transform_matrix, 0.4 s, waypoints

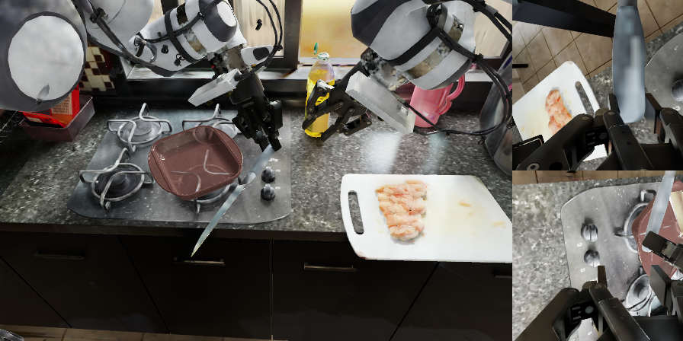R 494 -70 233, 4 58 -82, 5 81 58, 46. L 493 25 186, -44 -41 -80, 38 72 -58, 30. Camera -103 0 713, 70 7 -71, 7 -100 -3
right matrix: -0.998 0.054 0.038 0.494 0.066 0.814 0.578 -0.070 0.000 0.579 -0.816 0.233; gripper: 0.046
left matrix: -0.814 0.377 -0.441 0.493 0.557 0.720 -0.413 0.025 0.162 -0.582 -0.797 0.186; gripper: 0.030

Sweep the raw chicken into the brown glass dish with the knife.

right matrix: -0.997 0.061 0.056 0.478 0.082 0.756 0.649 -0.028 -0.003 0.652 -0.759 0.232
left matrix: -0.916 0.185 -0.356 0.509 0.371 0.728 -0.577 0.040 0.152 -0.660 -0.736 0.188; gripper: 0.000
